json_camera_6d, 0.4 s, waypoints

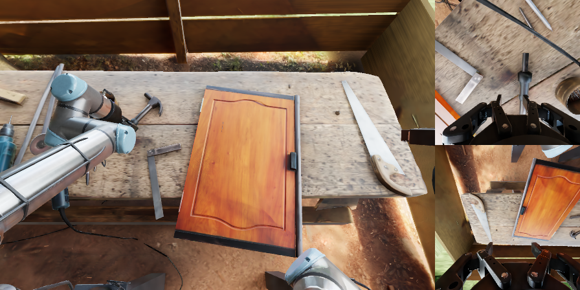R 417 -20 431, 1 -8 100, -100 1 1, 88. L -346 -78 852, 14 23 96, -81 -53 24, 53. Camera 820, 1 -44 -90
{"right": {"position": [0.417, -0.020, 0.431], "rotation": [0.016, 0.997, 0.077, -1.000, 0.015, 0.009], "gripper": 0.088}, "left": {"position": [-0.346, -0.078, 0.852], "rotation": [-0.564, 0.818, -0.114, -0.814, -0.528, 0.244], "gripper": 0.053}}

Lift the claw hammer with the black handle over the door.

{"right": {"position": [0.417, -0.020, 0.431], "rotation": [0.016, 0.997, 0.077, -1.000, 0.015, 0.009], "gripper": 0.088}, "left": {"position": [-0.355, -0.110, 0.927], "rotation": [-0.537, 0.835, -0.122, -0.833, -0.502, 0.231], "gripper": 0.054}}
